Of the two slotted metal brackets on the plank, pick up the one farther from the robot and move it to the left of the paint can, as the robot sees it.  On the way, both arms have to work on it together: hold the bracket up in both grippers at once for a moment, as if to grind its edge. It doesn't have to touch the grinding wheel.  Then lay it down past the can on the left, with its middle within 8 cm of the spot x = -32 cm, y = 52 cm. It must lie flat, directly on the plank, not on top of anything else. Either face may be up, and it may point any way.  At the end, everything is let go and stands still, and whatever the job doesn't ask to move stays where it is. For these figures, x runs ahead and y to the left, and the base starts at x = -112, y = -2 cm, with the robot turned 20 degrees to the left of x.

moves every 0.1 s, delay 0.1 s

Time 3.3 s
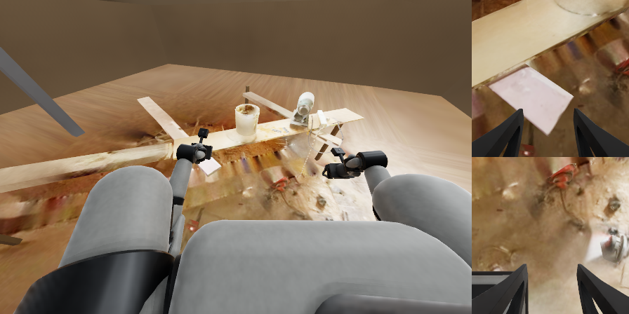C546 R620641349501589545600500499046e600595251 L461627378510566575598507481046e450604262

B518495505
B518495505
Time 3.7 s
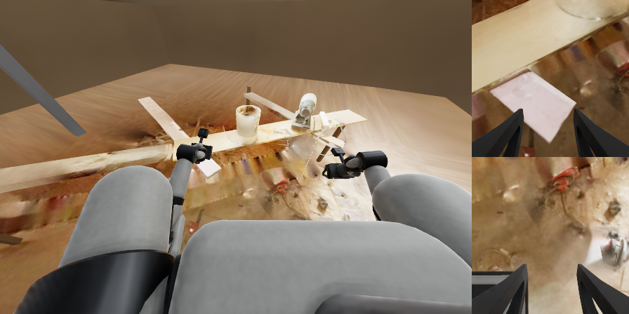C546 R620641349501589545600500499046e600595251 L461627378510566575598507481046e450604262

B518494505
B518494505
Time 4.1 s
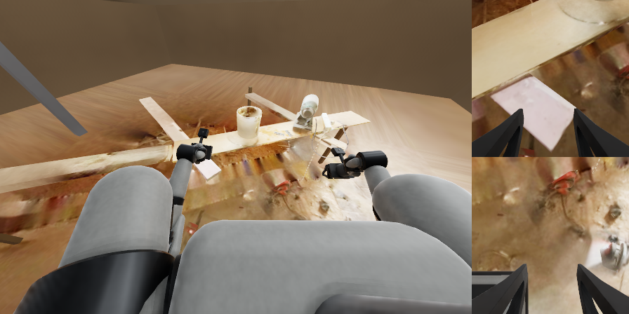C546 R620641349501589545600500499046e600595251 L461627378510566575598507481046e450604262

B518495505
B519494505
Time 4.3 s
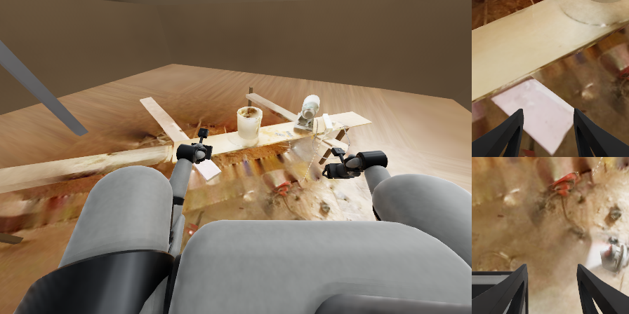C546 R620641349501589545600500499046e600595251 L461627378510566575598507481046e450604262

B519494505
B519494505
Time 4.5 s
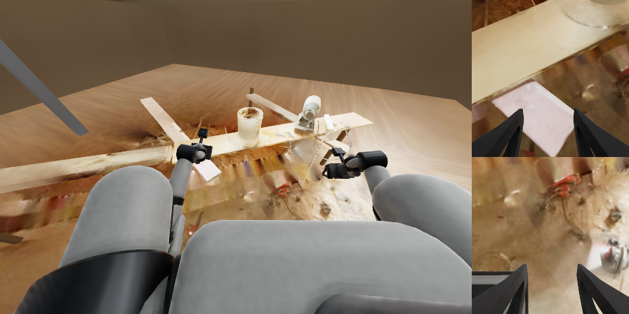C546 R620641349501589545600500499046e600595251 L461627378510566575598507481046e450604262

B518495505
B518495505
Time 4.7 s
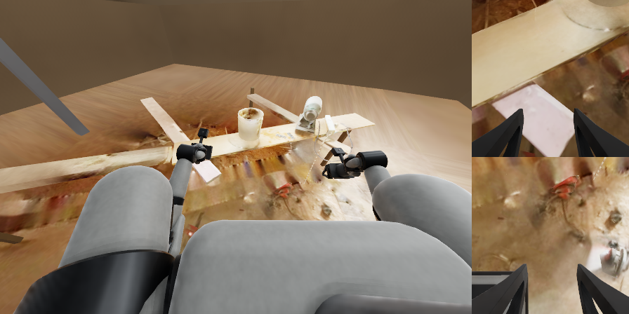C546 R620641349501589545600500499046e600595251 L461627378510566575598507481046e450604262

B518495505
B518494505
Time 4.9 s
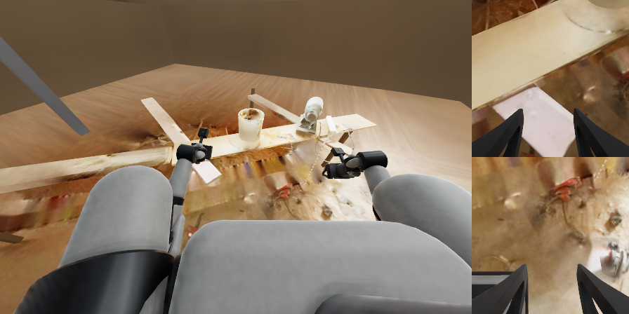C546 R620641349501589545600500499046e600595251 L461627378510566575598507481046e450604262

B518494505
B518494505
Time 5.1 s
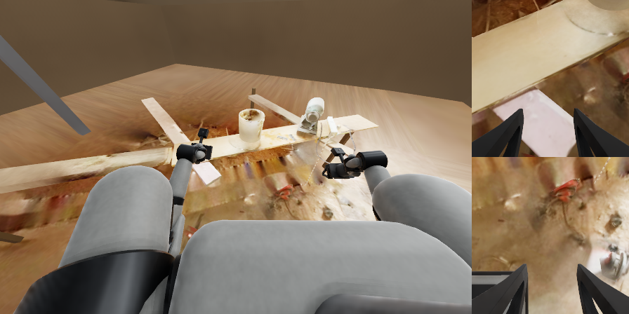C546 R620641349501589545600500499046e600595251 L461627378510566575598507481046e450604262

B519494505
B519495505
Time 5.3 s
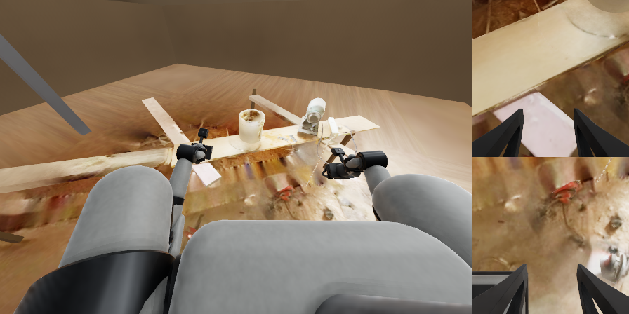C546 R620641349501589545600500499046e600595251 L461627378510566575598507481046e450604262

B519495505
B518495505
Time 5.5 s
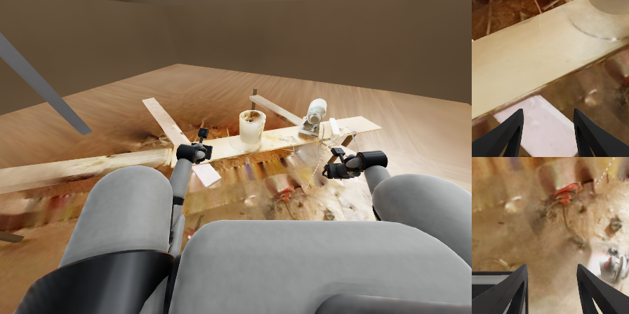C546 R620641349501589545600500499046e600595251 L461627378510566575598507481046e450604262

B518494505
B518494505
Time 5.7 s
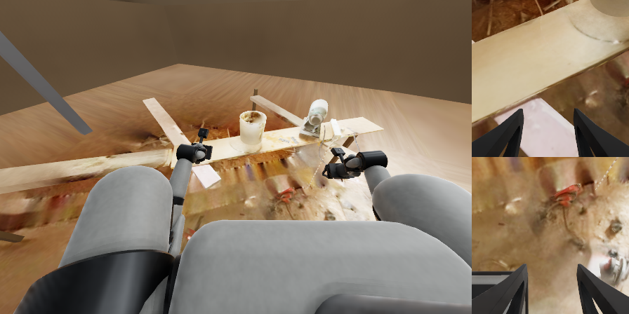C546 R620641349501589545600500499046e600595251 L461627378510566575598507481046e450604262

B518494505
B518495505
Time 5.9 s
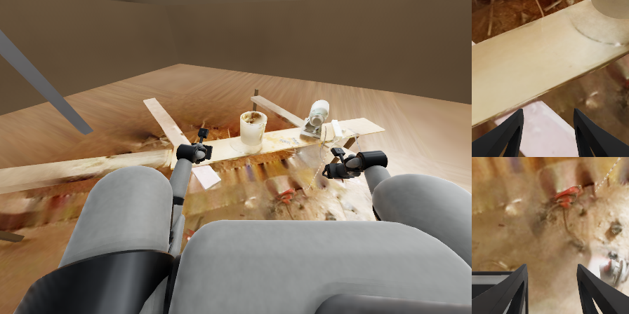C546 R620641349501589545600500499046e600595251 L461627378510566575598507481046e450604262

B518495505
B518495505
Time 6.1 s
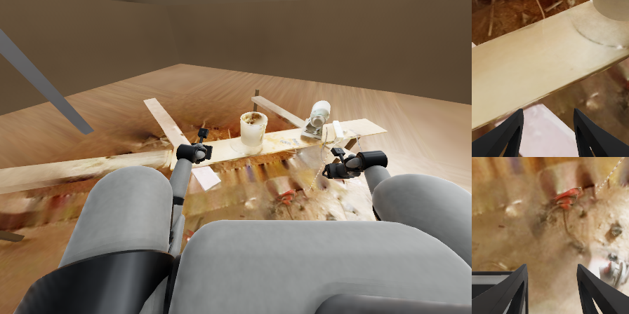C546 R620641349501589545600500499046e600595251 L461627378510566575598507481046e450604262

B518494505
B519494505
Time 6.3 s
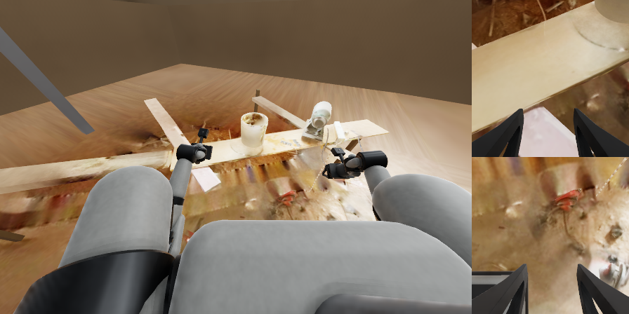C546 R620641349501589545600500499046e600595251 L461627378510566575598507481046e450604262

B519494505
B519494505
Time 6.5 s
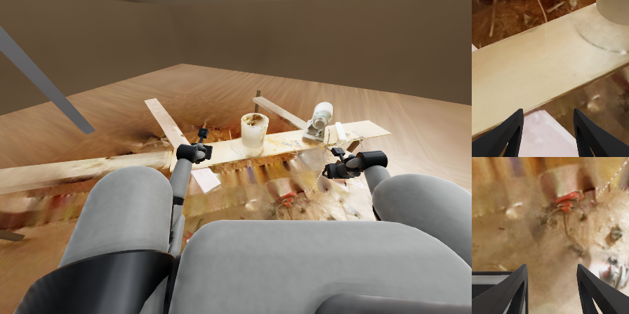C546 R620641349501589545600500499046e600595251 L461627378510566575598507481046e450604262

B518495505
B518495505
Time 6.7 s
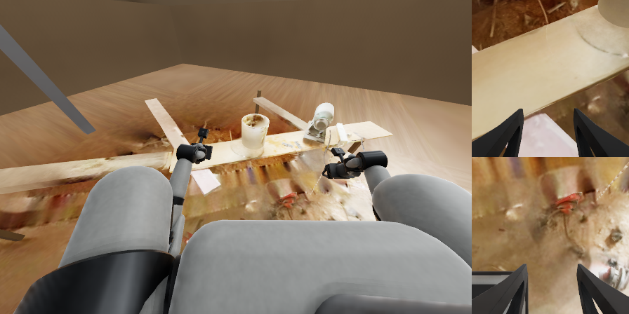C546 R620641349501589545600500499046e600595251 L461627378510566575598507481046e450604262

B518495505
B518494505
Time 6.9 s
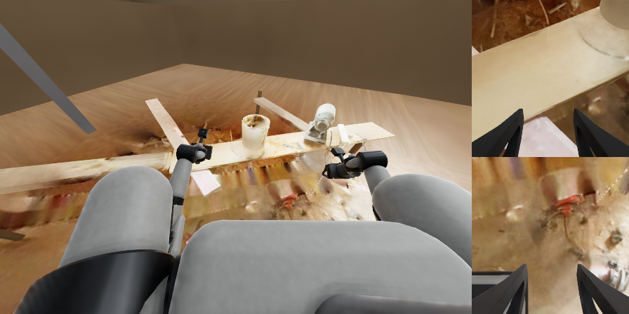C546 R620641349501589545600500499046e600595251 L461627378510566575598507481046e450604262

B518494505
B518494505
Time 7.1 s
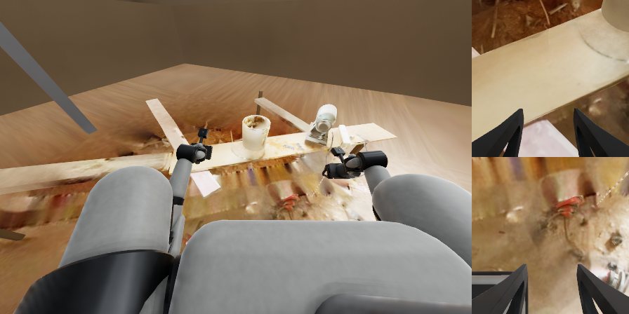C546 R620641349501589545600500499046e600595251 L461627378510566575598507481046e450604262

B518494505
B518495505
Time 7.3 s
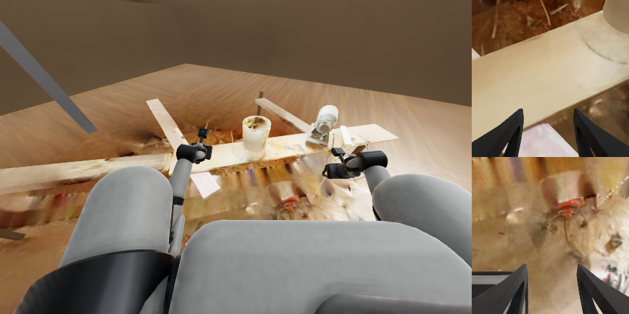C546 R620641349501589545600500499046e600595251 L461627378510566575598507481046e450604262

B518495505
B518495505
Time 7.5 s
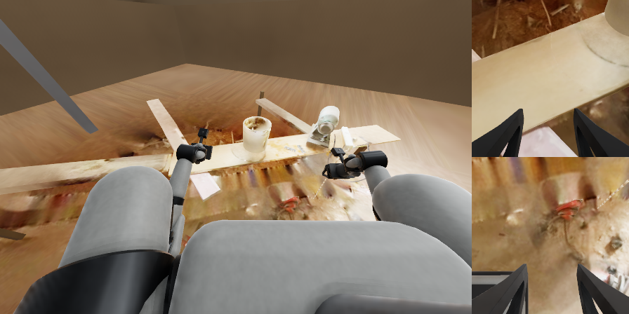C546 R620641349501589545600500499046e600595251 L461627378510566575598507481046e450604262

B519494505
B519494505
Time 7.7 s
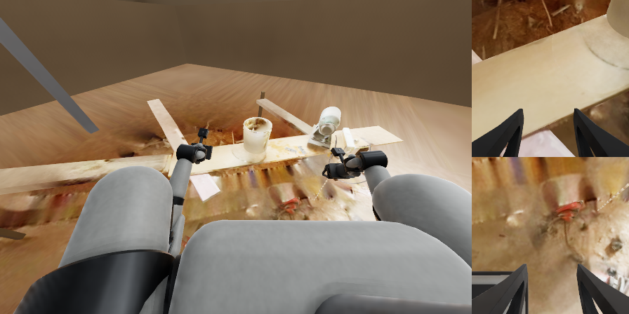C546 R620641349501589545600500499046e600595251 L461627378510566575598507481046e450604262

B519494505
B518494505
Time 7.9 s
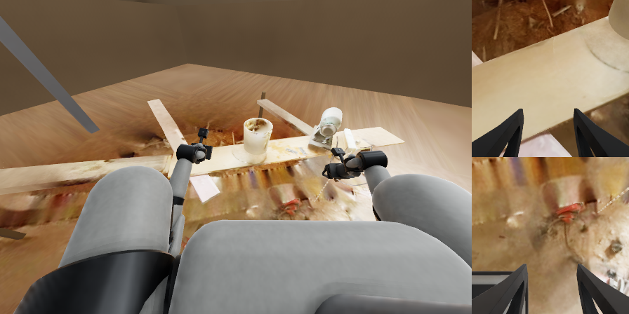C546 R620641349501589545600500499046e600595251 L461627378510566575598507481046e450604262

B518495505
B518495505
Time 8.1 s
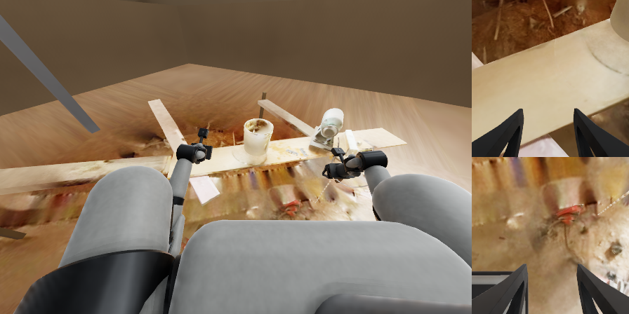C546 R620641349501589545600500499046e600595251 L461627378510566575598507481046e450604262

B518495505
B518494505
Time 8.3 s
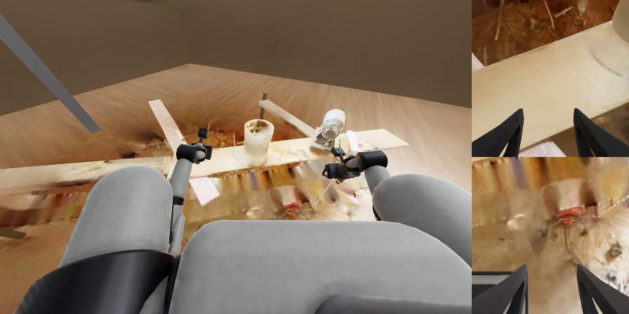C546 R620641349501589545600500499046e600595251 L461627378510566575598507481046e450604262

B518494505
B518494505
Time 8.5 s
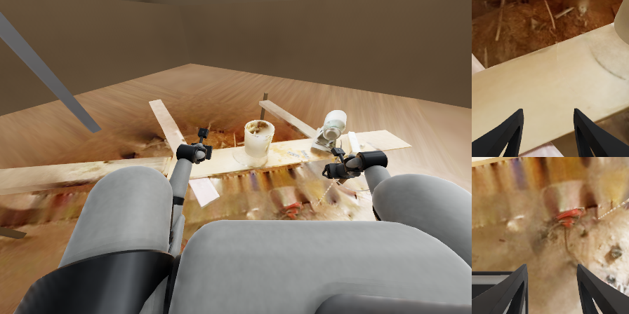C546 R620641349501589545600500499046e600595251 L461627378510566575598507481046e450604262

B518494505
B518495505
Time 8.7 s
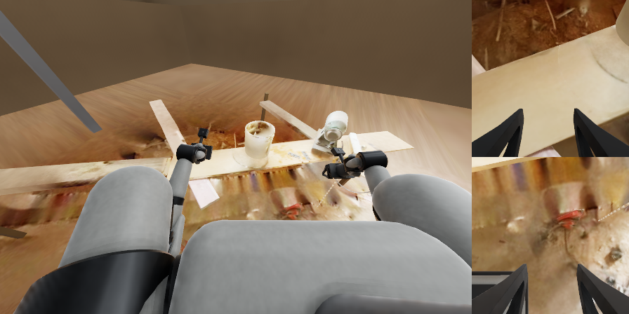C546 R620641349501589545600500499046e600595251 L461627378510566575598507481046e450604262

B518495505
B518495505
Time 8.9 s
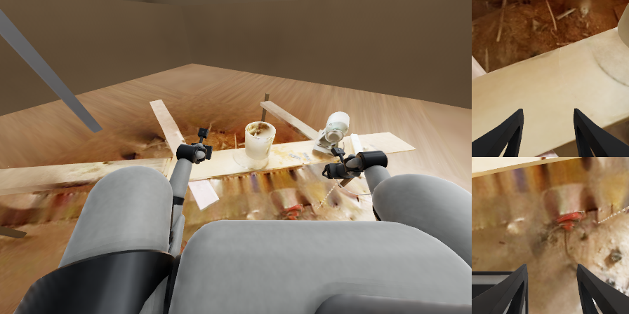C546 R620641349501589545600500499046e600595251 L461627378510566575598507481046e450604262

B518494505
B518494505
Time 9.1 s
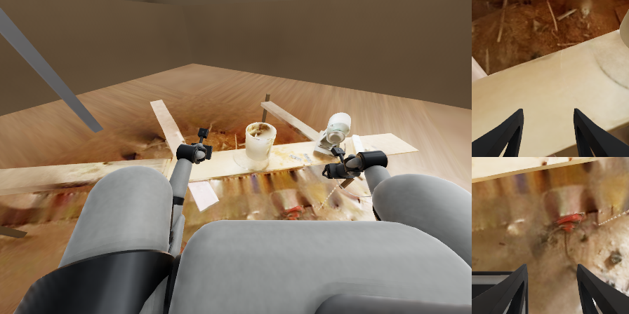C546 R620641349501589545600500499046e600595251 L461627378510566575598507481046e450604262

B519494505
B519494505
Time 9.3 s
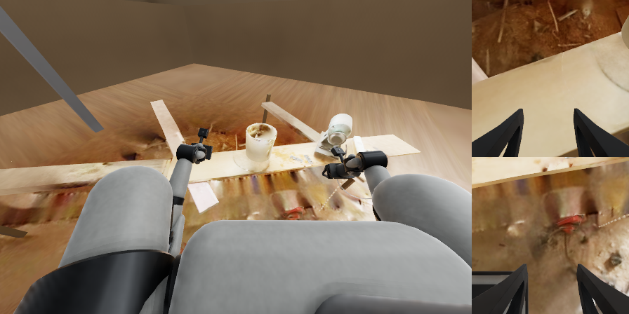C546 R620641349501589545600500499046e600595251 L461627378510566575598507481046e450604262

B519494505
B518495505
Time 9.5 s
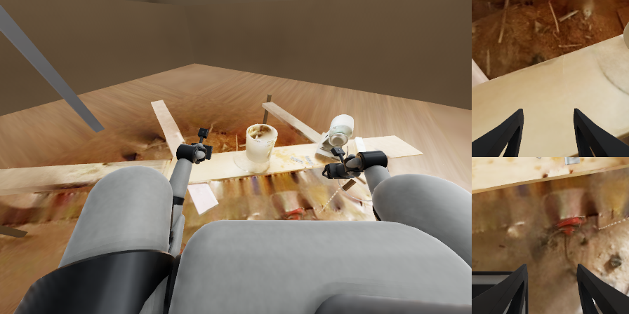C546 R620641349501589545600500499046e600595251 L461627378510566575598507481046e450604262

B518495505
B518495505
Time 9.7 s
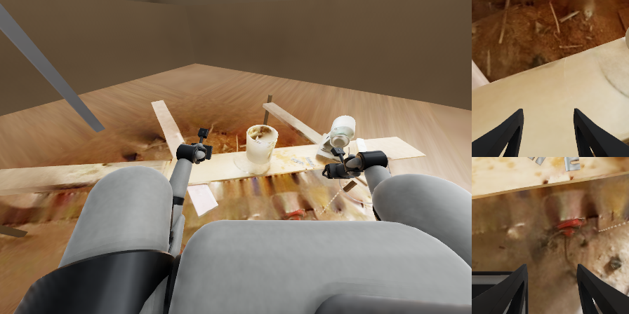C546 R620641349501589545600500499046e600595251 L461627378510566575598507481046e450604262

B518494505
B518494505
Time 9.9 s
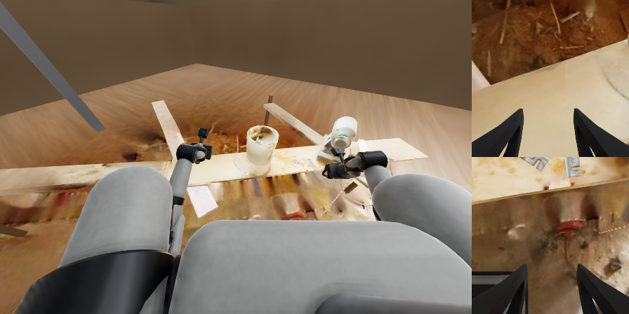C546 R620641349501589545600500499046e600595251 L461627378510566575598507481046e450604262

B518494505
B518494505
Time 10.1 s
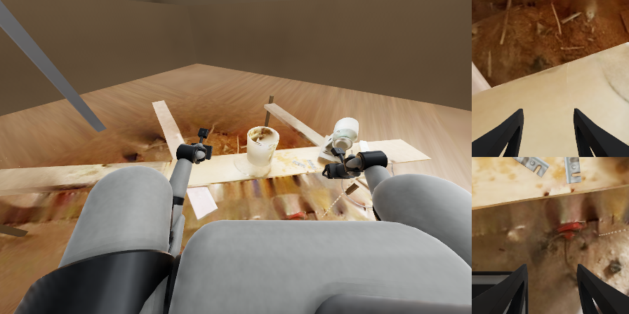C546 R620641349501589545600500499046e600595251 L461627378510566575598507481046e450604262

B518494505
B518494505
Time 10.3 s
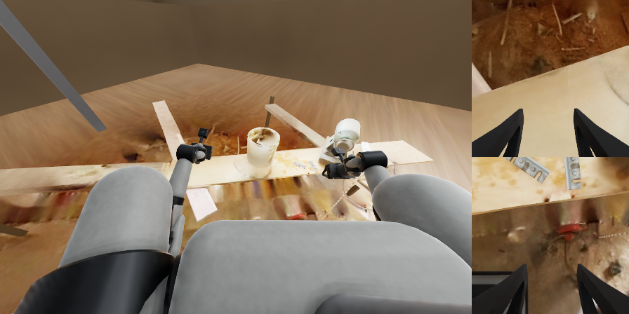C546 R620641349501589545600500499046e600595251 L461627378510566575598507481046e450604262

B518495505
B518495505
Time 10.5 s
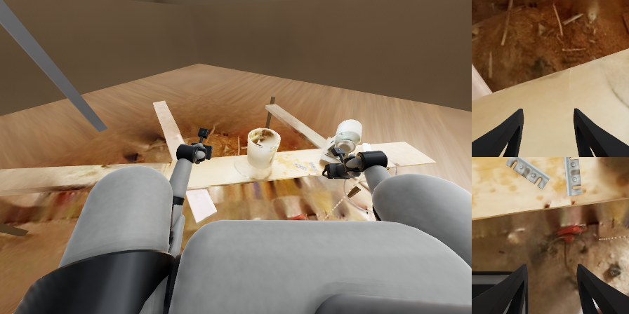C546 R620641349501589545600500499046e600595251 L461627378510566575598507481046e450604262

B518495505
B518494505
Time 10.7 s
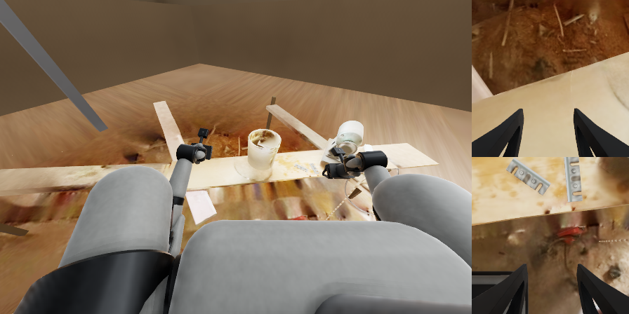C546 R620641349501589545600500499046e600595251 L461627378510566575598507481046e450604262

B518494505
B518494505
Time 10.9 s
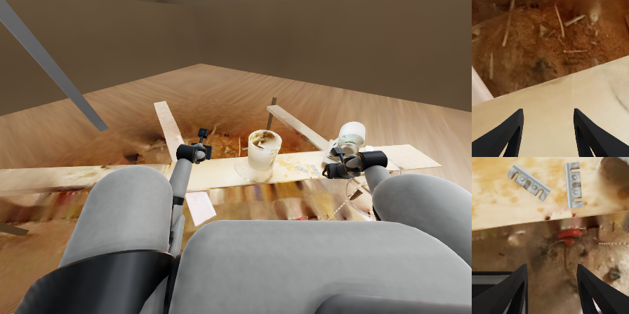C546 R620641349501589545600500499046e600595251 L461627378510566575598507481046e450604262

B519494505
B519495505
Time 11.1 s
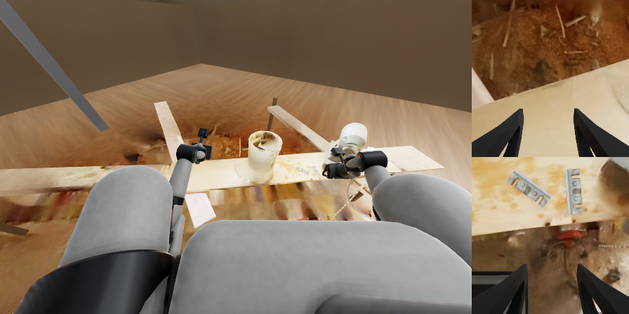C546 R620641349501589545600500499046e600595251 L461627378510566575598507481046e450604262

B519495505
B518495505
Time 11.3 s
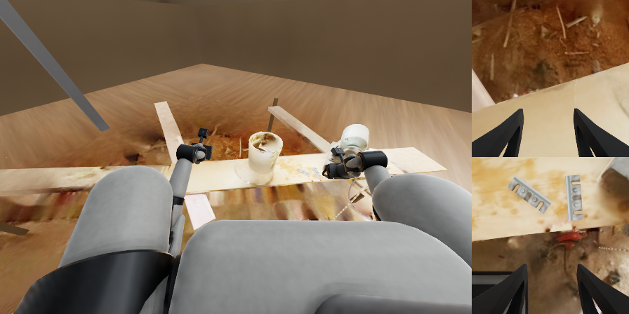C546 R620641349501589545600500499046e600595251 L461627378510566575598507481046e450604262

B518494505
B518494505
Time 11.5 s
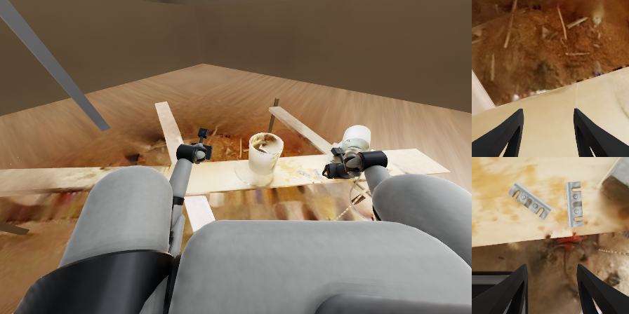C546 R620641349501589545600500499046e600595251 L461627378510566575598507481046e450604262

B518494505
B518494505
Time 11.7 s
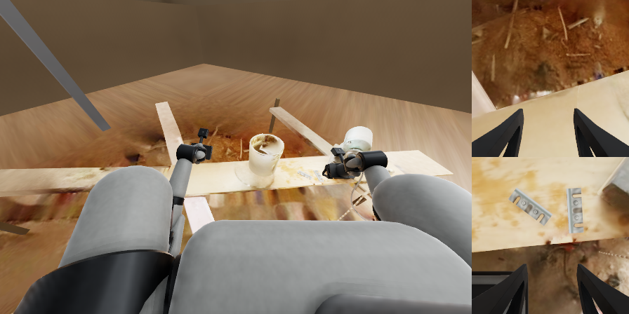C546 R620641349501589545600500499046e600595251 L461627378510566575598507481046e450604262

B518495505
B518495505
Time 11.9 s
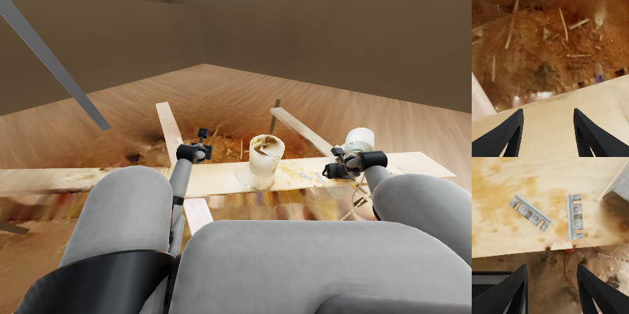C546 R620641349501589545600500499046e600595251 L461627378510566575598507481046e450604262

B518495505
B518495505
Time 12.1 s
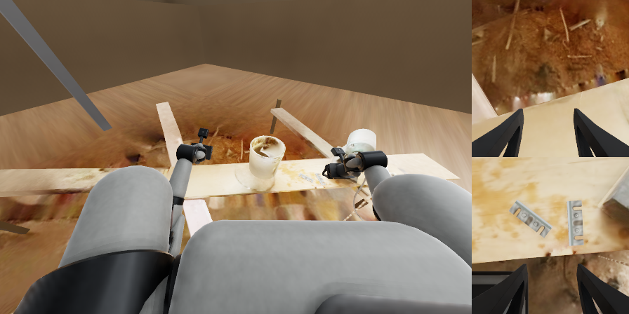C546 R620641349501589545600500499046e600595251 L461627378510566575598507481046e450604262

B514496504
B509497502
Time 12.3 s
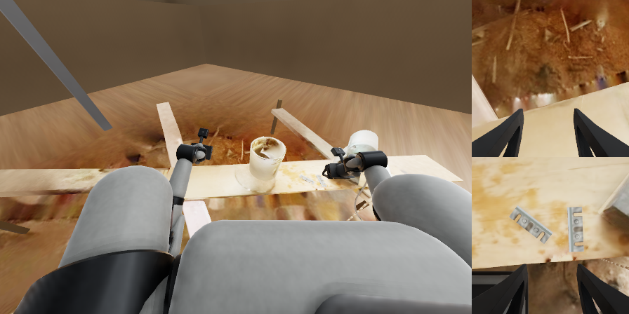C546 R620641349501589545600500499046e600595251 L461627378510566575598507481046e450604261

hold
hold
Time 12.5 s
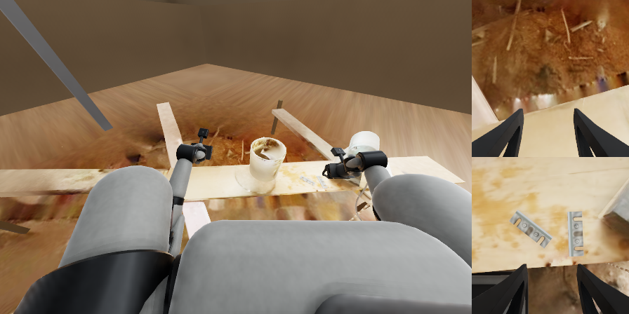C546 R620641349501589545600500499046e600595251 L461627378510566575598507481046e450604262

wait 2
R505507501498500500500
R509513503497499500500
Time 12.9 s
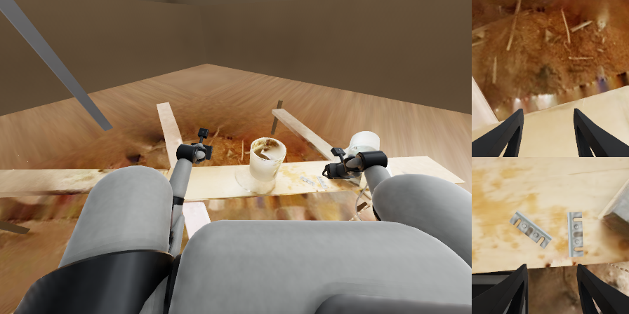C546 R620641349501590544600500499046e601594252 L461627378510566575598507481046e450604262

R514523505495498500500
R517526507494498500500
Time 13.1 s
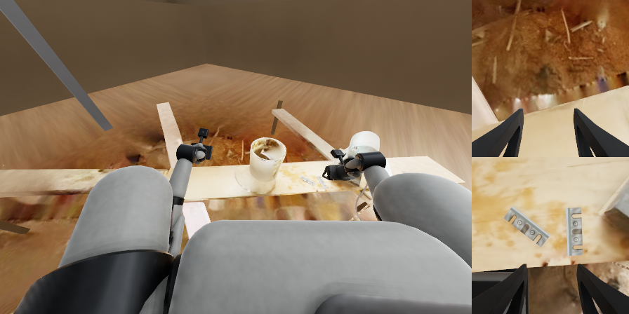C546 R622645349499591541600501500046e602593253 L461627378510566575598507481046e450604262

R520527507494498499500
R516524507496498499500
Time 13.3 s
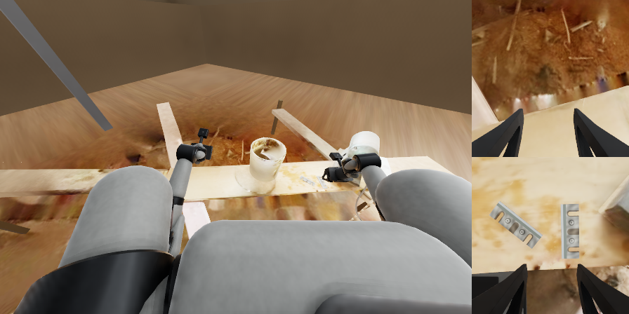C546 R626653350499593536600501501046e603590257 L461627378510566575598507481046e450604262

R511521506
R507519505499499500500
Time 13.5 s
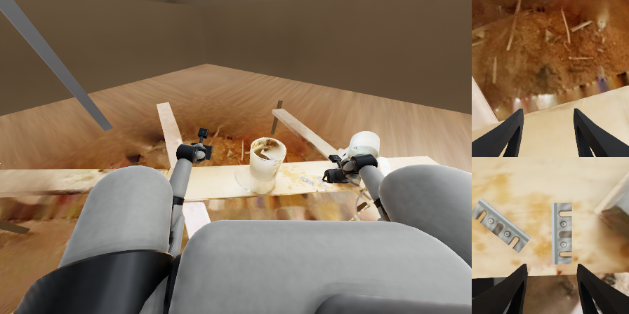C546 R630658351500594534600500502046e603588260 L461627378510566575598507481046e450604262

R502517504498499500500
R499513505
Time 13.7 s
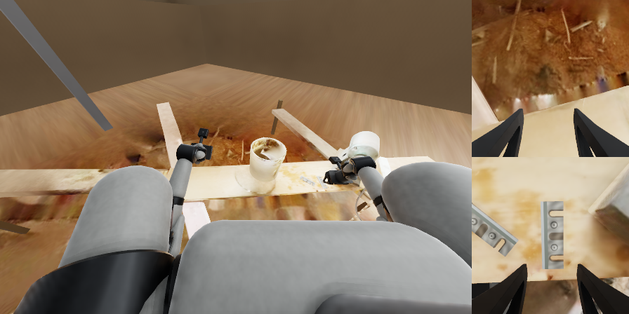C546 R631662351500595532600500502046e603588263 L461627378510566575598507481046e450604262

R499508506
R499508504
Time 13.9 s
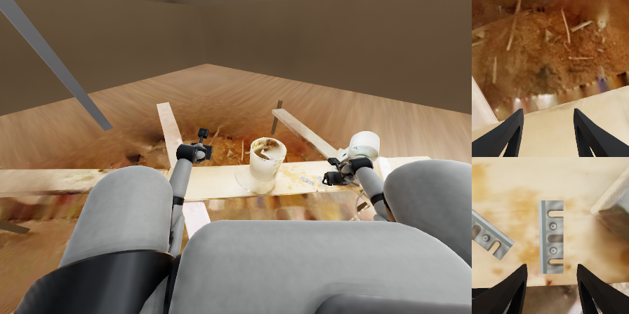C546 R632663351500595532600499502046e602587264 L461627378510566575598507481046e450604262

R496509502
R495509501
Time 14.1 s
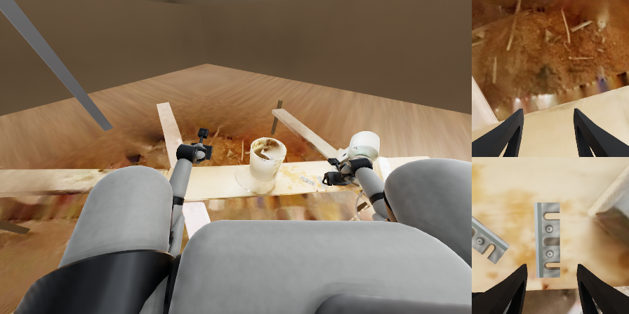C546 R632665352500595533600499502046e602587265 L461627378510566575598507481046e450604262

R496508502
R497508502
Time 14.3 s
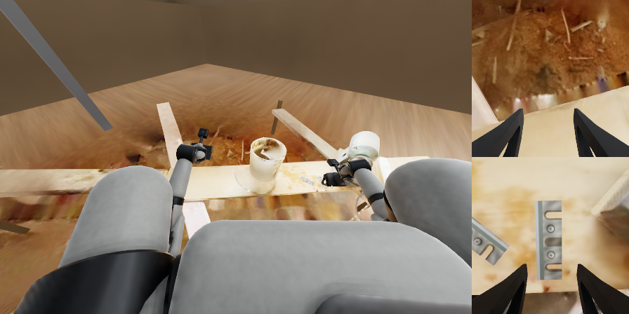C546 R632667351500595532600499502046e601588265 L461627378510566575598507481046e450604262

R496506503
R496504503
